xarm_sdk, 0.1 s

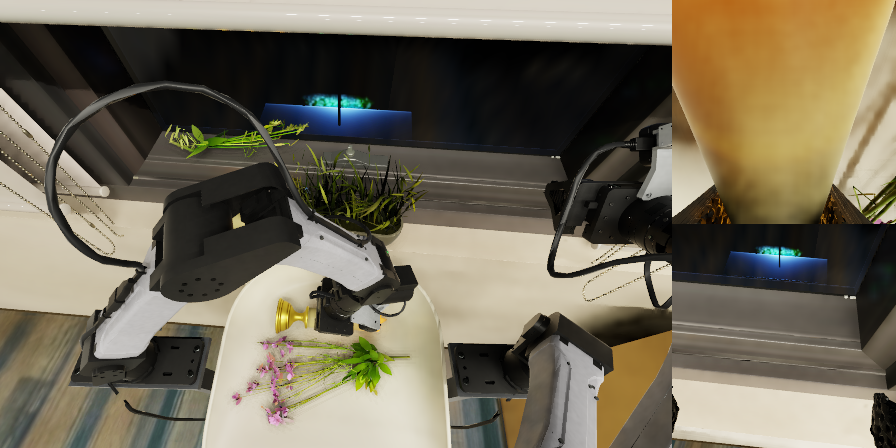R 190 -349 240, 84 1 -54, 1 -100 -1, 94. L 105 18 -81, 0 36 -93, -100 2 1, 40. Camera -79 -23 573, 54 2 -84, 2 -100 -1
right.set_servo_cartesian([189.6, -348.6, 240.1, -179.3, -57.5, 0.1])
right.set_gripper_position(850)
left.set_servo_cartesian([104.9, 17.7, -80.9, 179.4, 21.1, -91.3])
left.set_gripper_position(360)

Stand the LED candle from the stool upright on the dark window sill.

right.set_servo_cartesian([189.6, -348.5, 240.2, -179.3, -57.6, 0.1])
left.set_servo_cartesian([103.1, 15.0, -42.8, 181.7, 19.4, -86.1])
left.set_gripper_position(0)
